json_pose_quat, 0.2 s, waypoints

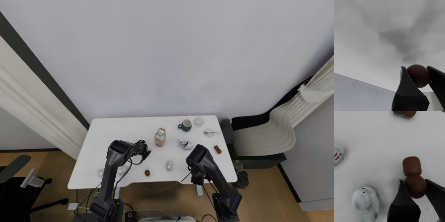R 218 -268 49, 45 -41 -79, -70 -71 -4, 35. L 393 225 52, 40 35 -85, -77 63 -10, 35. Camera -54 11 1057, 63 -3 -78, -5 -100 1
{"right": {"position": [0.218, -0.268, 0.049], "rotation": [0.105, 0.873, -0.367, 0.304], "gripper": 0.035}, "left": {"position": [0.393, 0.225, 0.052], "rotation": [0.265, -0.422, 0.864, 0.071], "gripper": 0.035}}

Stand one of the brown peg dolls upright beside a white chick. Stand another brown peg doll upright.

{"right": {"position": [0.213, -0.271, 0.051], "rotation": [0.109, 0.874, -0.370, 0.295], "gripper": 0.000}, "left": {"position": [0.390, 0.224, 0.055], "rotation": [0.263, -0.426, 0.863, 0.067], "gripper": 0.000}}
